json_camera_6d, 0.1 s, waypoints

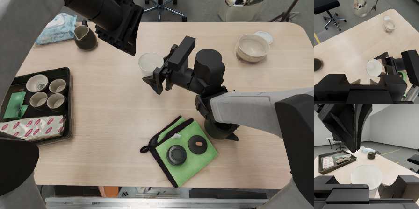R -19 -102 544, -85 -41 34, 52 -77 37, 63. L -78 -144 445, 42 2 91, 78 51 -37, 30. Camera 548, -1 -43 -90
{"right": {"position": [-0.019, -0.102, 0.544], "rotation": [-0.112, -0.486, -0.867, 0.520, -0.772, 0.366], "gripper": 0.063}, "left": {"position": [-0.078, -0.144, 0.445], "rotation": [0.469, -0.859, -0.203, 0.776, 0.511, -0.370], "gripper": 0.030}}

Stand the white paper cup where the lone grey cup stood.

{"right": {"position": [-0.018, -0.102, 0.544], "rotation": [-0.113, -0.486, -0.867, 0.520, -0.772, 0.365], "gripper": 0.058}, "left": {"position": [-0.056, -0.145, 0.484], "rotation": [0.470, -0.855, -0.218, 0.772, 0.518, -0.369], "gripper": 0.029}}
